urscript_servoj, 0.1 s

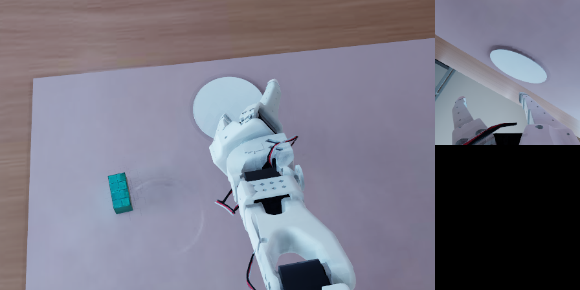R joints -8 18 21 -3 -55, 322 40 56, 79 11 -61, -44 79 -42, 58. Camera 11 76 647, 41 -2 -91, -4 -100 0
servoj([-0.1396, 0.3212, 0.3748, -0.0564, -0.9614])
rq_move(127)

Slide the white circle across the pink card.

servoj([-0.1450, 0.6922, -0.1874, 0.0753, -1.2909])
rq_move(177)
